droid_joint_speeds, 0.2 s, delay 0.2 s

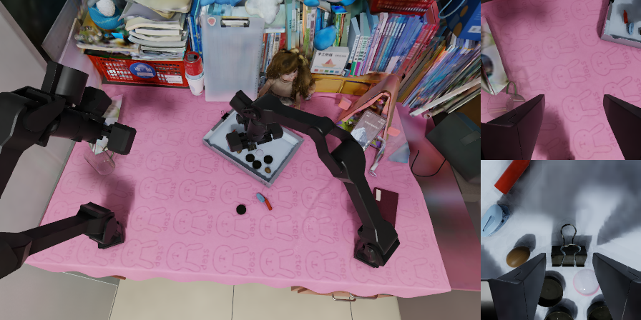R joints -18 137 113 -57 4 23, 348 -26 28, 16 7 -98, 40 -92 0, 41. L joints 49 56 78 -82 0 0, 187 323 283, 48 -16 -86, -31 -95 0, 51. Camera -183 -1 830, 50 1 -87, 6 -100 2

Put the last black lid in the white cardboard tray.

[0.00, -0.03, 0.17, -0.20, 0.00, 0.00, 0.42, 0.00, 0.00, 0.00, 0.00, 0.00, 0.00, 0.41]
